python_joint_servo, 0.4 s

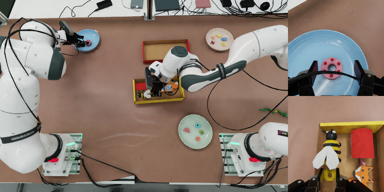R joints 162 -66 -107 -120 -64 133 -6, 303 -11 79, -19 31 -93, 98 10 -17, 28. L joints 148 -51 -136 -104 -107 119 123, 724 464 61, 46 -60 -65, -78 -63 2, 67. Camera -12 26 938, 33 2 -94, -1 -100 -2
right.servo_j([2.833, -1.144, -1.861, -2.099, -1.123, 2.322, -0.097])
right.gripper.move(0.028)
left.servo_j([2.588, -0.891, -2.380, -1.807, -1.864, 2.072, 2.144])
left.gripper.move(0.067)

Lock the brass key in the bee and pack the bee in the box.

right.servo_j([2.854, -1.253, -1.893, -2.051, -1.189, 2.320, -0.094])
right.gripper.move(0.000)
left.servo_j([2.593, -0.989, -2.385, -1.730, -1.908, 2.073, 2.158])
left.gripper.move(0.068)
